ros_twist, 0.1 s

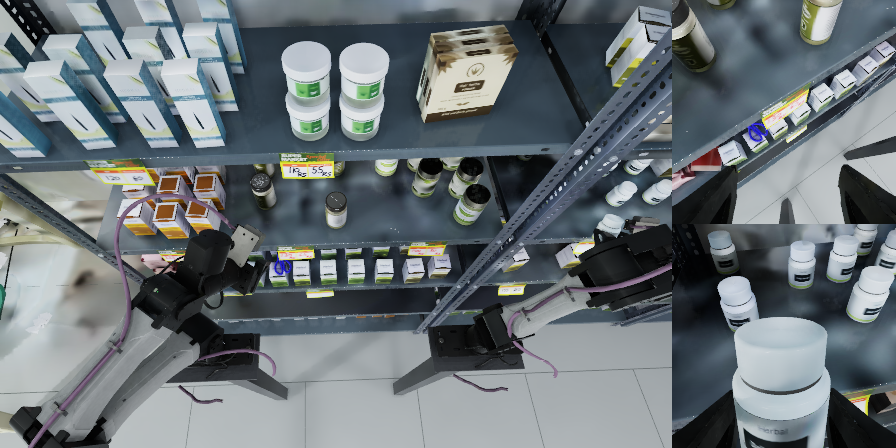R 224 -655 102, 90 -13 -42, -15 -99 -2, 45. L 170 194 156, 59 -40 -71, -56 -83 0, 57. Camera -158 25 905, 48 -2 -88, -4 -100 0

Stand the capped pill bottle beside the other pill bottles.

right_twist: {linear: {x: 0.074, y: -0.024, z: -0.042}, angular: {x: -0.06, y: -0.10, z: -0.25}}
right_gripper: {position: 0.032}
left_twist: {linear: {x: 0.000, y: 0.000, z: 0.000}, angular: {x: 0.00, y: 0.00, z: 0.00}}
left_gripper: {position: 0.057}
